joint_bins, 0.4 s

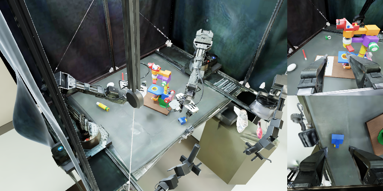R joints 29 31 -12 -4 66 42, -241 -30 73, 2 9 -100, 98 -18 0, 51. L joints -26 -18 51 100 52 -123, 5 92 243, 44 -87 -22, -89 -45 1, 44. Camera -682 661 1017, 54 -46 -71, -66 -75 0

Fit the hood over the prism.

126 134 128 128 123 143 215 128 128 128 128 128 128 191
